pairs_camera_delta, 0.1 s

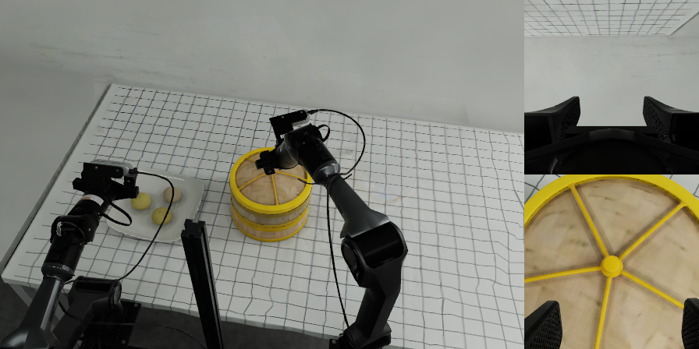R 42 -30 1172, -18 16 97, 94 -27 22, 60. L -334 -8 1123, 15 -52 84, -99 -14 9, 69. Camera 1137, 0 -64 -77

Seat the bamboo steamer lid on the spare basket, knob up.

R: position x=+3 y=+9 z=-13 rotation rx=-1.0 ry=-0.3 rz=-0.5 grip=-1 | L: position x=+0 y=+0 z=+0 grip=+1
